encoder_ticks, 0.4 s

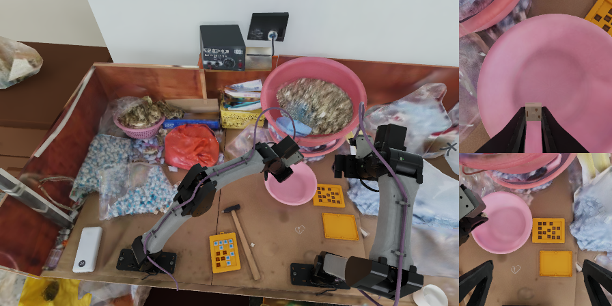R joints -12 74 91 -80 -7 -11, 272 -338 302, 47 3 -88, 2 -100 -2, 90. L joints -53 138 126 -49 1 0, 353 -171 112, 29 -40 -87, -80 -59 1, 14. Camera -156 23 981, 55 2 -83, 8 -100 2
1911,2889,3078,1142,1969,1921,90,1443,3618,3487,1493,2054,2051,14

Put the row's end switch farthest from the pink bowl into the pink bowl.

1911,2889,3078,1142,1969,1921,90,1433,3730,3504,1576,2057,2064,10
